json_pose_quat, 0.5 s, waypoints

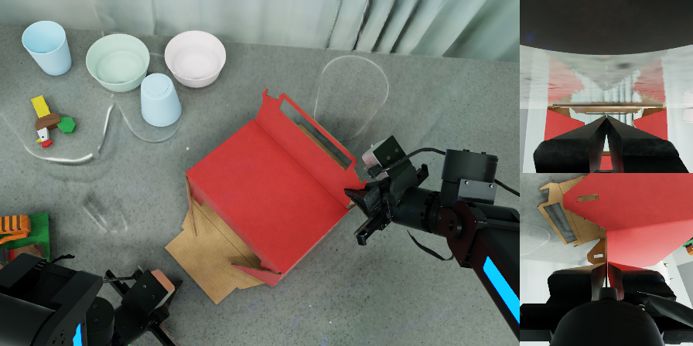R 439 -203 165, 47 59 -66, -67 72 17, 3. L 324 72 21, 61 -65 -46, 73 68 0, 0. Camera 168 6 853, 40 -9 -91, -2 -100 8
{"right": {"position": [0.439, -0.203, 0.165], "rotation": [0.348, -0.300, 0.860, 0.221], "gripper": 0.003}, "left": {"position": [0.324, 0.072, 0.021], "rotation": [0.478, 0.341, 0.783, -0.207], "gripper": 0.000}}

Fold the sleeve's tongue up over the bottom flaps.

{"right": {"gripper": 0.000}, "left": {"position": [0.339, 0.057, 0.028], "rotation": [0.448, 0.348, 0.800, -0.196]}}
